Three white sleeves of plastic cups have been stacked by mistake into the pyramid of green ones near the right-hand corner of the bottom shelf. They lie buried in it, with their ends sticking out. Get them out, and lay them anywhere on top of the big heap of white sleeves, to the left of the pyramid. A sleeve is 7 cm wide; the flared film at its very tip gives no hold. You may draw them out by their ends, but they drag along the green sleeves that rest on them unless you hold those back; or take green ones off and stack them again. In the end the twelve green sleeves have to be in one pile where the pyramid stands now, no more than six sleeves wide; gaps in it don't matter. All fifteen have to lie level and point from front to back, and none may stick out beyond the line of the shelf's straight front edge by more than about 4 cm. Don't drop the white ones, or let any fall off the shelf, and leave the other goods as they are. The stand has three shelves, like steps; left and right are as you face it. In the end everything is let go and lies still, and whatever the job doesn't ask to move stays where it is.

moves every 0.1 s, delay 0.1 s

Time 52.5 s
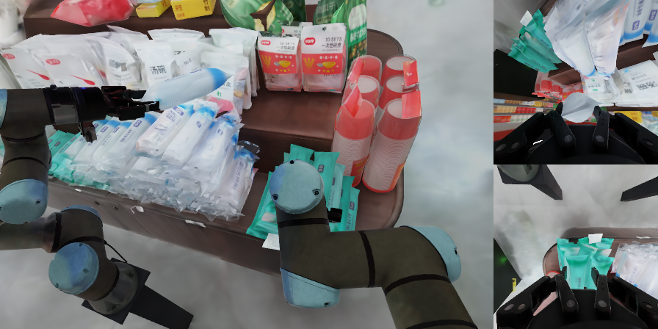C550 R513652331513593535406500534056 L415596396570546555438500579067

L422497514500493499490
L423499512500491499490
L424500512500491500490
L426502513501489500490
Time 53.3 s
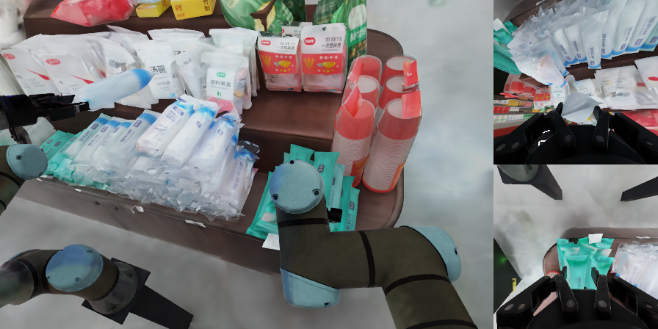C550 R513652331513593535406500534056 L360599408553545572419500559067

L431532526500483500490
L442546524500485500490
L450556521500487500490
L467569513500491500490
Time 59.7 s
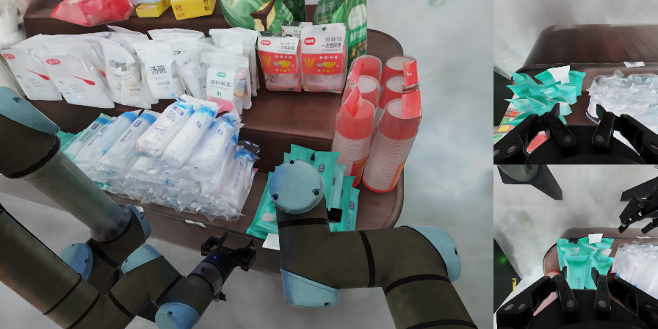C550 R513652331513593535406500534056 L466692334532553578407500538079

L529554489507500497500
L520537494505500499500
L514526497503500499500
L506511499
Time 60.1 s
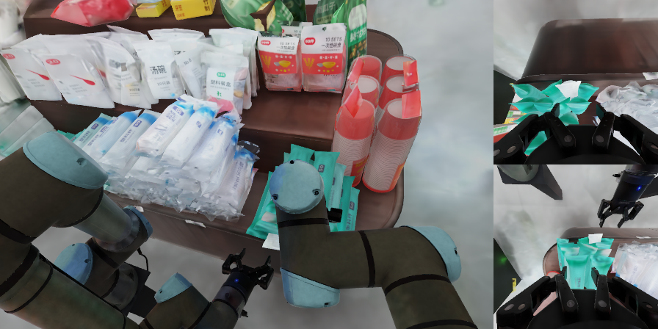C550 R513652331513593535406500534056 L474708330534547582408500538079

L503504500
hold
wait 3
R497506501 L504505503500499500508
R493512501 L506512505500499500508
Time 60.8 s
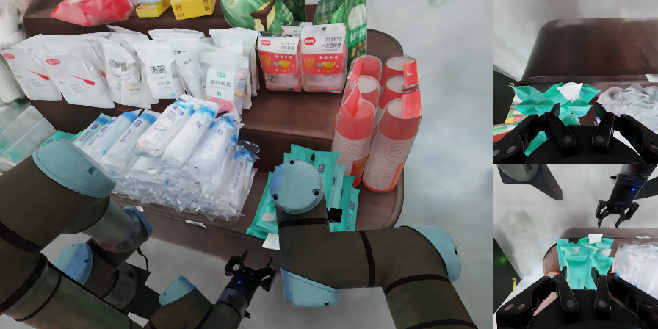C550 R513653331513593535406500534056 L475709331534547582407500538079

R486527503 L513525509501498500508
R481537503 L517534512502498499500
R473553505 L521538517503498499500
R469560505 L520537519502498499500
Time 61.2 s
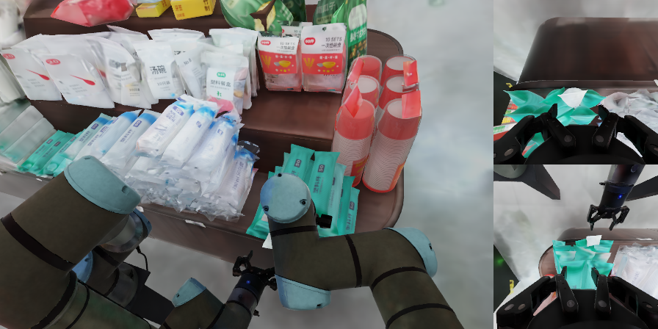C550 R506665332513593535406500534056 L481720335532545583407501536087

R465568506 L516526522
R465568505 L513517523
R465568505 L509507522
R465568505 L507505520
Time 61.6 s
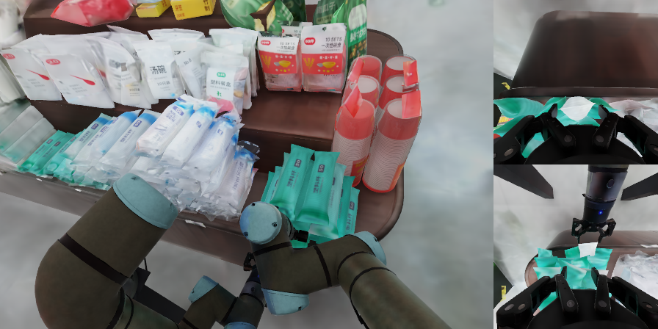C550 R493690335513593535406500534056 L486727342531544584406501534087

R473560512 L505503518
R481553517 L505503518
R494535523 L505502516
R501524524 L505502514
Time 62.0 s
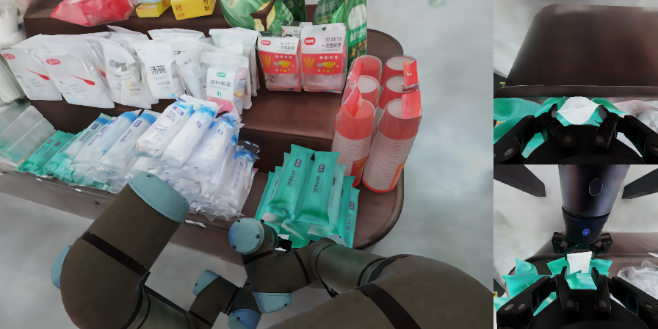C550 R486710340513593535406500534056 L488728349531544584406501534087

R506512522 L503501508
R505509518 L501501503
R502504509
R501502504
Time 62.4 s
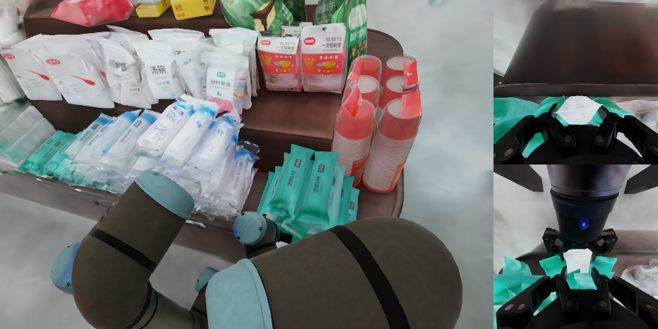C550 R488713347513593535406500534056 L489728351531544584406501534087

hold
hold
hold
L499500500501500500460
L500500500501500500460
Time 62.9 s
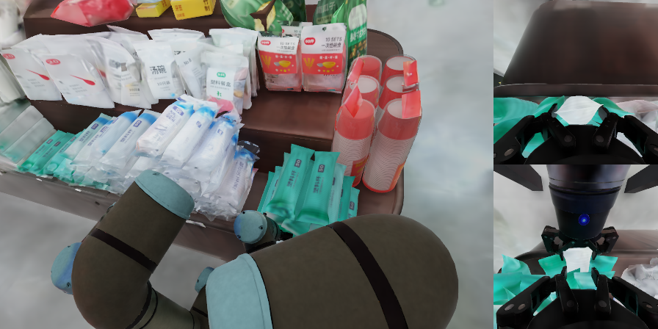C550 R488713347513593535406500534056 L489728351531544584406501534087

L500500500500500500460
L500501500500500501460
L500501500500500500460
L499501501500499500460
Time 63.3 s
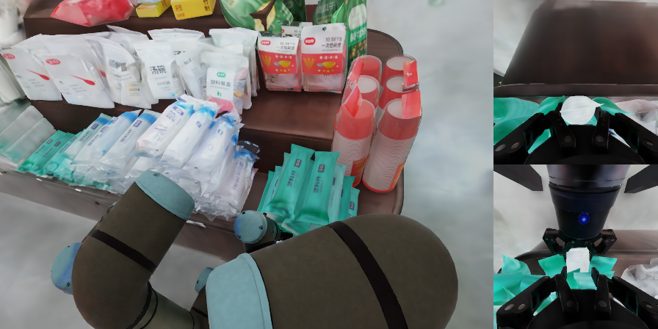C550 R488713347513593535406500534056 L489728351531544584406500535067

L499501501500500500460
L499501500
L498500495
L496501491
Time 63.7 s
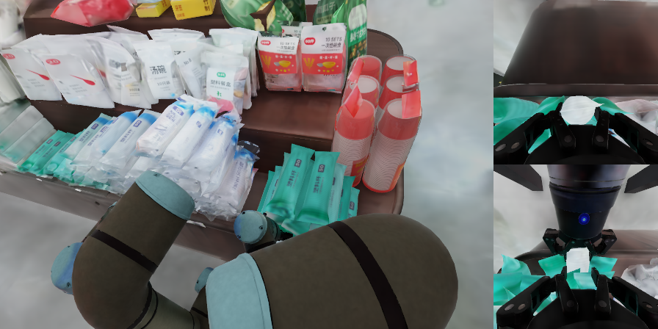C550 R488713347513593535406500534056 L489728350531543585406500535067

L493500479
L490501472
L487500461
L486500458
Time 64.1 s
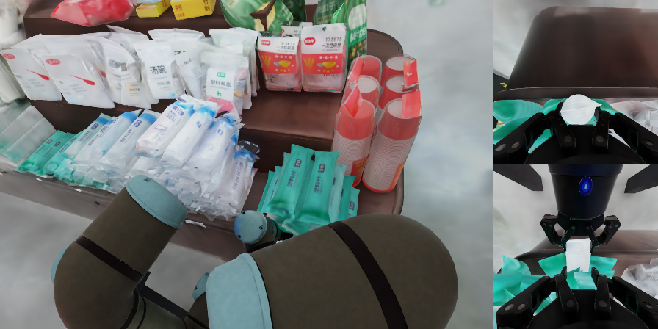C550 R488713347513593535406500534056 L485729341531544585406500535067

L485499454
L485499453
L486499452
L486499452
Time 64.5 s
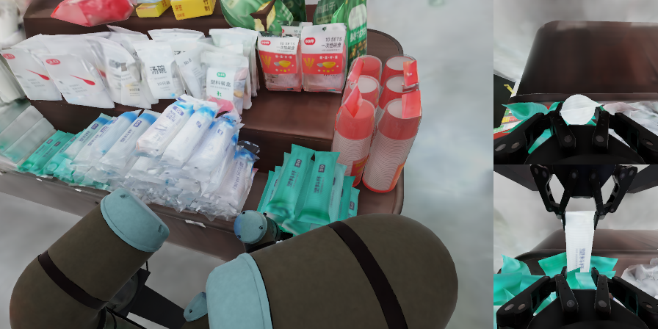C550 R488713347513593535406500534056 L479729324531544585406500535067

L486499453
L485499453
L485499453
L485499452
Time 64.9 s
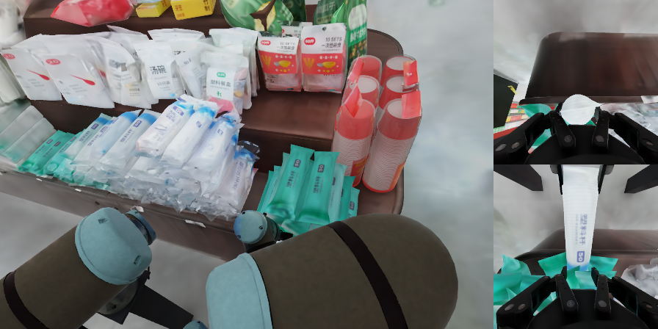C550 R488713347513593535406500534056 L473729308531543585406500535066

L485499453
L485499453
L486500457
L487500460
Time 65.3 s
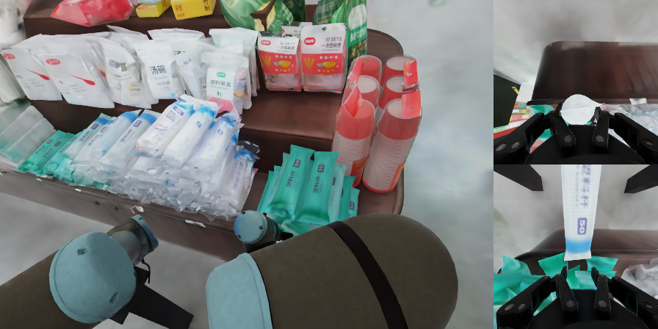C550 R488713347513593535406500534056 L467728291531544584406500535066

L491500471
L494500479
L497500491
L499500496
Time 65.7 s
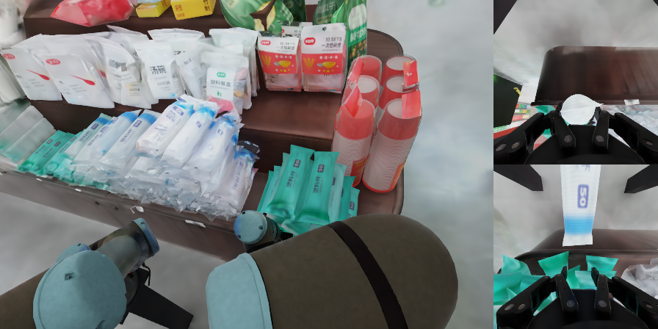C550 R488713347513593535406500534056 L464729282531544584406500535066

hold
hold
R497495492 L499492500
R494491485 L497485501
R495476473 L493467502
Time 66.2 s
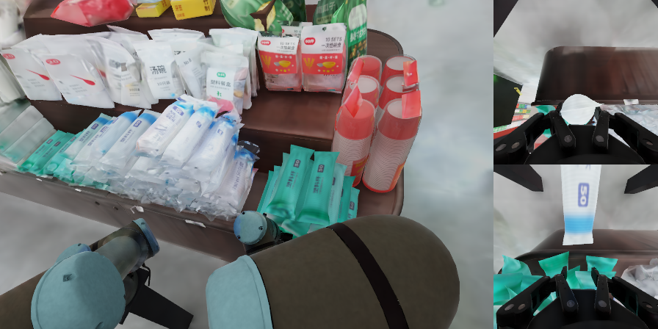C550 R487712345513593535406500534056 L464726282531544584406500535066

R498465467 L490455503
R513447471 L487436504
R524438481 L485428505
R533430488 L484421506
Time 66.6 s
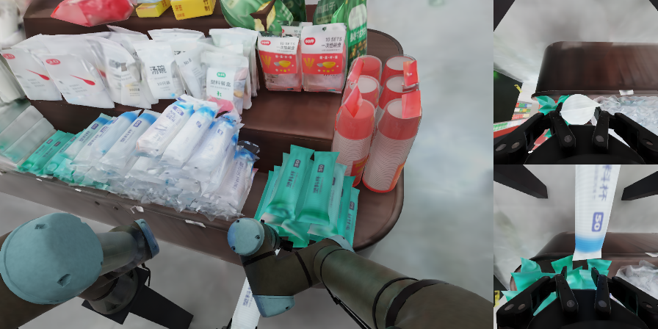C550 R491695335513593535406501534056 L460706284531543585406500535066

R532430488 L484422508
R535431490 L485422515
R537432492 L486423519
R544438500 L488426529499502500490
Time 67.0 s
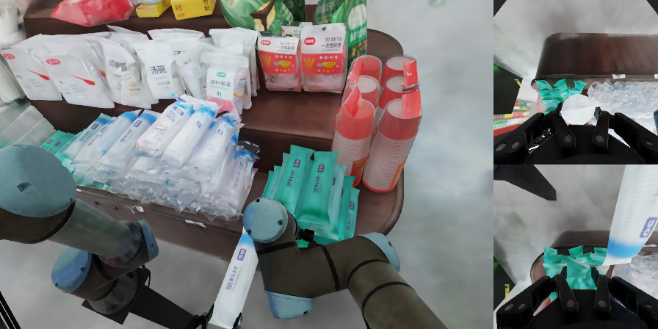C550 R503670330513593534406501534056 L454677289531543585406500535066

R550442506 L489429535499503500490
R557451516 L491435547500504500490
R560456521 L492439553500504500490
R562462525 L494446560500505500490
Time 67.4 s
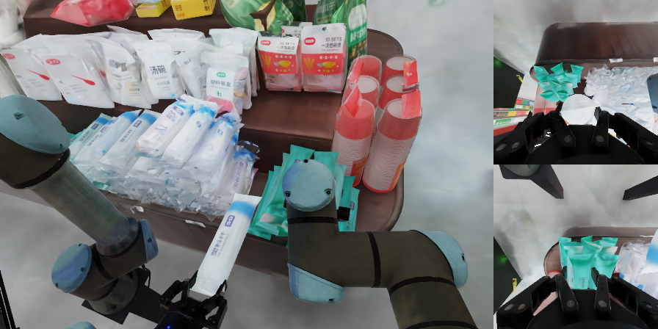C550 R523651334513593535406500534056 L451652305535544583408500539066

R562461525 L496450563500505500490
R559464524 L497454566500505499490
R555466522 L497454567500505499490
R541475516 L497455567500505500490
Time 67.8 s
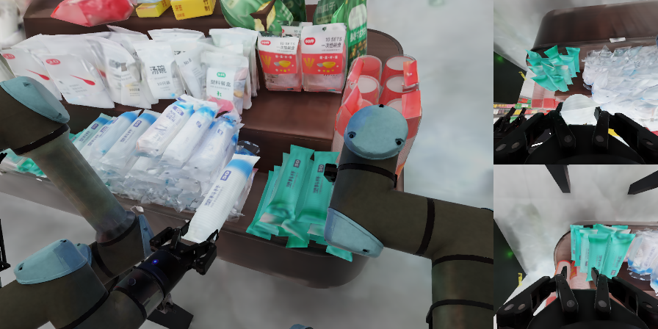C550 R546638343513593535406500534056 L450634328540544580411500545066

R529482512 L497455568500505500490
R512492505 L497458563500505500490
R505496502 L496459560500505500490
L495466551501505500490
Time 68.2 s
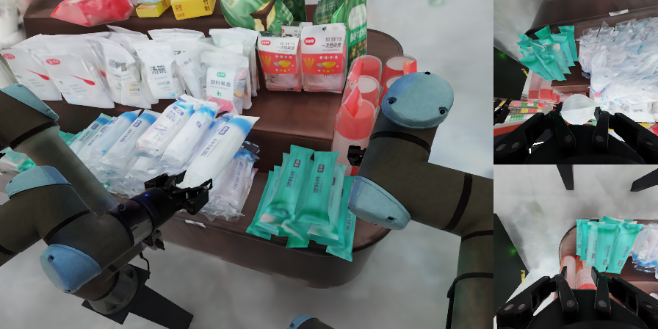C550 R553634345513593535406500534056 L450619352546544577414500551066

L494471545500505500490
L493477536500505500490
L492479533500504500490
L491481530500505500490
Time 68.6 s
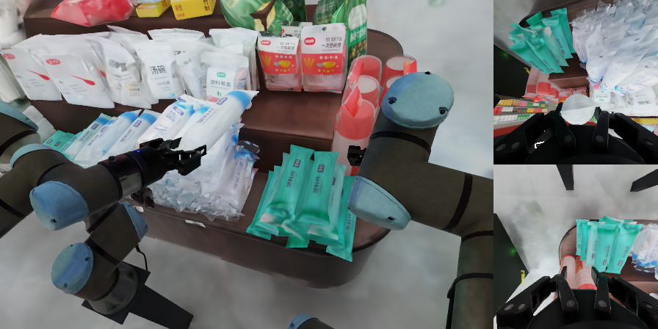C550 R553634345513593535406500534056 L448609366550544574417500556066

L490482529500505500490
L488484528500506500490
L487484527500507500490
L484485528500508501490
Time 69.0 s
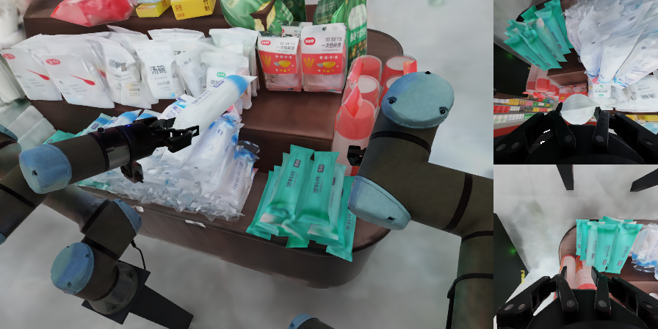C550 R553633345513593535406500534056 L444603377556544570422501562066

L481485527500509501490
L476487527500511501490
L474488526500513500490
L467490524500512500490
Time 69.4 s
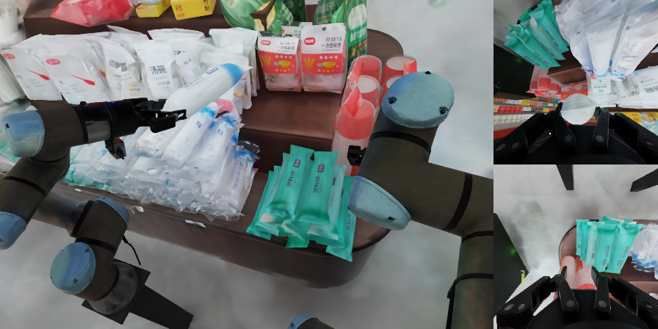C550 R553633345513593535406500534056 L436597387565545561431500573066

L463491522500510500490
L449491520500506500490
L439493520
L427495517500497500490
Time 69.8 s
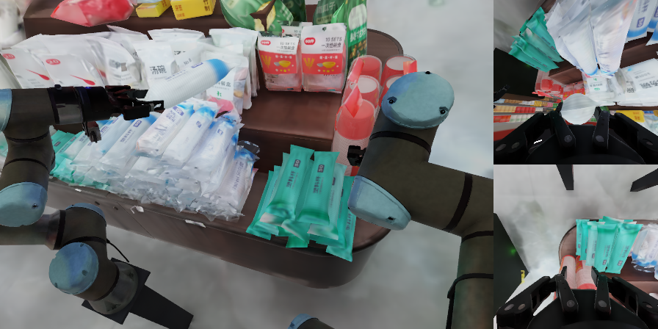C550 R553633345513593535406500534056 L419595395570545555438500579066

L423496515500494500490
L422498512500491500490
L422498512500491500490
L424500513500491500490
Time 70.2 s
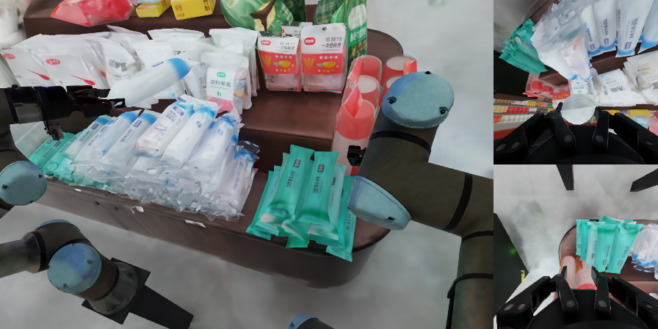C550 R553633345513593535406500534056 L391594400565545561431500573066

L423502515500491500490
L423506518500490500490
L422508521501489500490
L424513525501488500490
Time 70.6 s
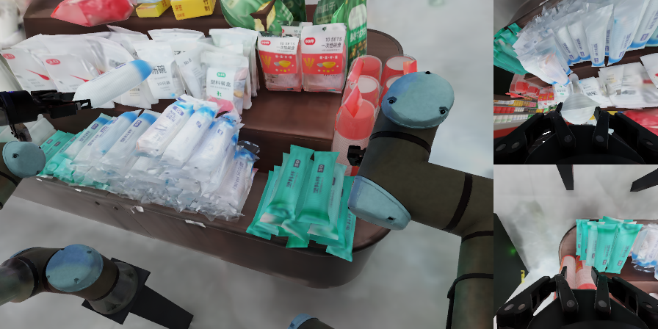C550 R553633345513593535406500534056 L363596407557546569423500564066

L425516527501488499490
L426518529500488499490
L426518529501488499490
L429524529501488500490
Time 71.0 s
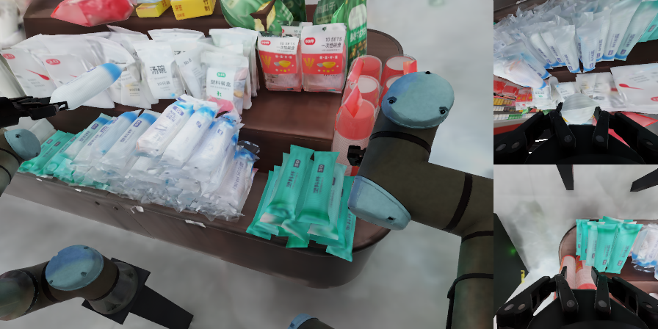C550 R553633345513593535406500534056 L335603418546545577414500551066

L431531528501488500490
L444548523500490500490
L455559517500492500490
L475574509500496500490
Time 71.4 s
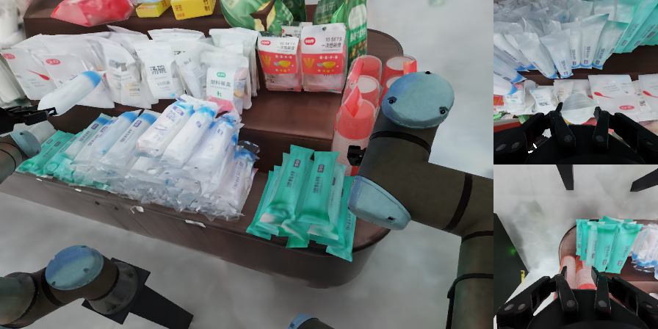C550 R553633345513593535406500534056 L314619428535544583408500539066

L486578505
L497578501
L499575500
L500561499
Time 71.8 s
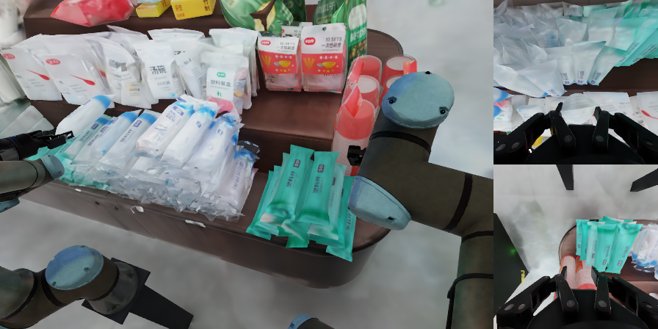C550 R553633345513593535406500534056 L311647429534544583408499538066

L500549499
L500531500
L500524500
L500512500
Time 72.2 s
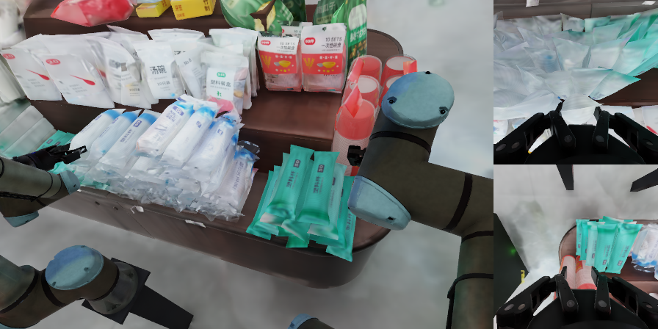C550 R553633345513593535406500534056 L311661429534544583408499538066

L500505499
hold
hold
hold
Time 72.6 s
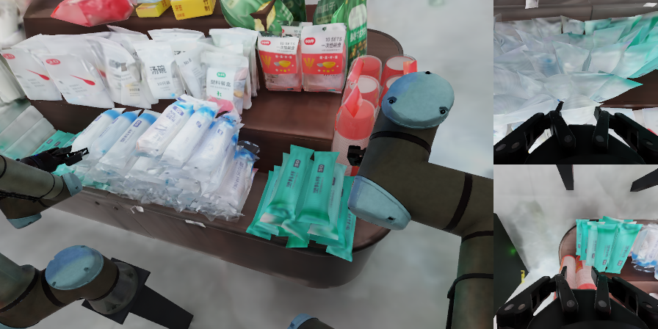C550 R553633345513593535406500534056 L311662429534544583408500538066

hold
L500500500500500499515
L500500500500500499515
L500499500500500500515
L499499501500500500512
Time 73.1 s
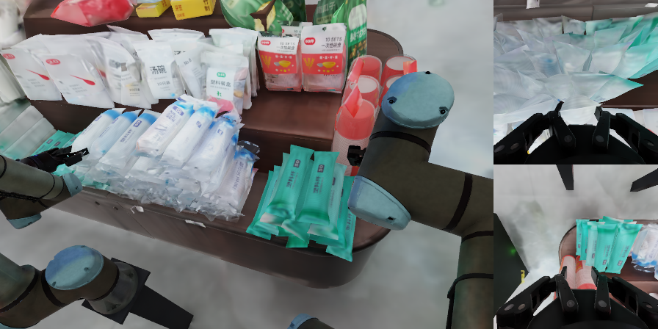C550 R553633345513593535406500534056 L311662429534544583408500538081

L498494495
L496491490
L494480480499500501500
L493474474498500501500
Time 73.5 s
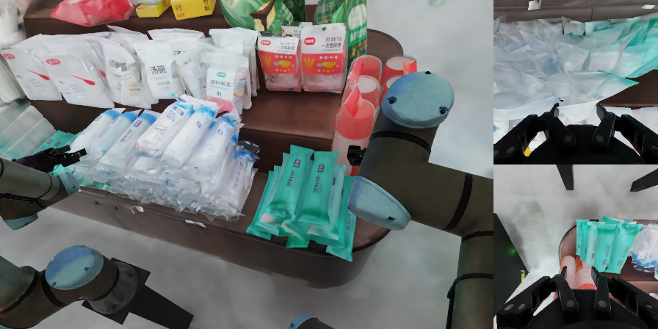C550 R553633345513593535406500534056 L309659426534544583408501538081

L499468476494500503500
L504469482491500503500
L511467488488500505500
L513466489487500505500
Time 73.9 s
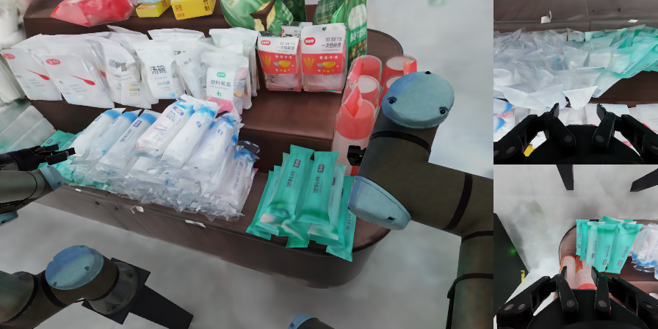C550 R553633345513593535406500534056 L310648418532554578407501538081

L516464490486500507500
L515463490485500507500
L514466491486500506500
L513470492487500505500
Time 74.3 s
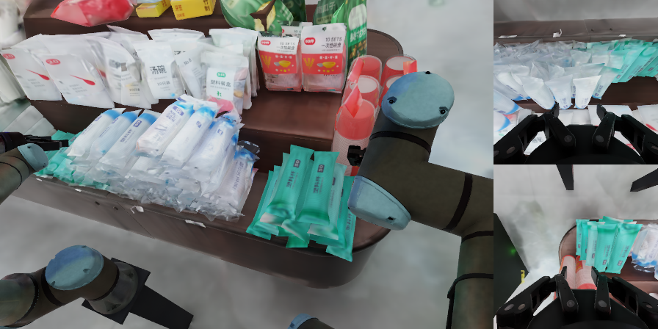C550 R553633345513593535406500534056 L315635414527570566407500538081

L510479494491500503500
L507483496494500502500
L503492498
L501496500
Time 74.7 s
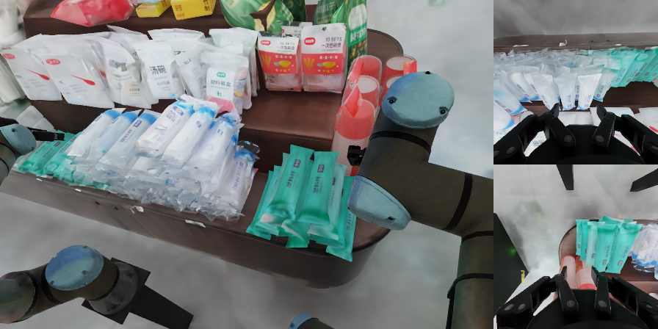C550 R553633345513593535406500534056 L318629412525577559407501538081

hold
hold
hold
hold
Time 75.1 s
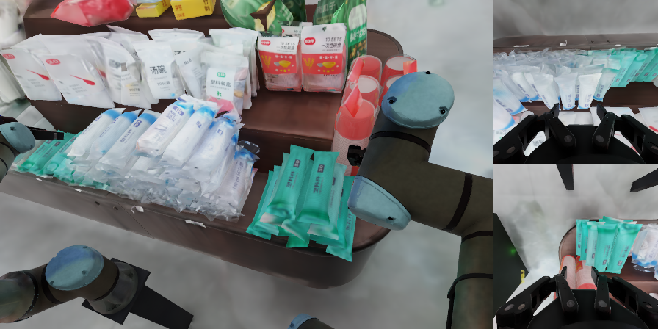C550 R553633345513593535406500534056 L318629412525577559407501538081

hold
hold
hold
hold
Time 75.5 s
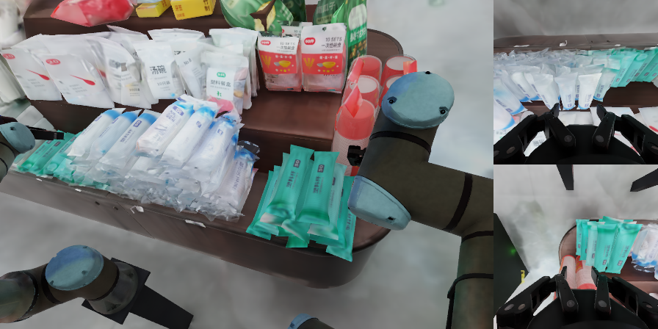C550 R553633345513593535406500534056 L318629412525577559407500538081

hold
hold
hold
hold
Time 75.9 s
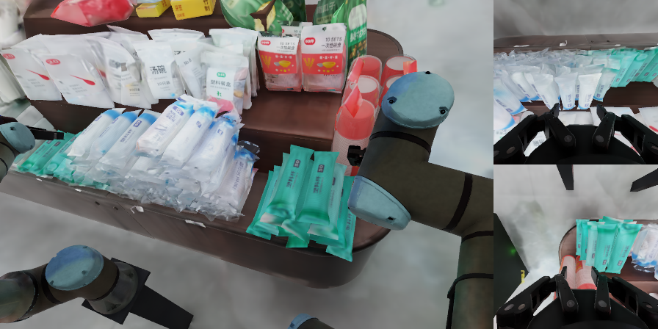C550 R553633345513593535406500534056 L318629412525577559407501538081

done
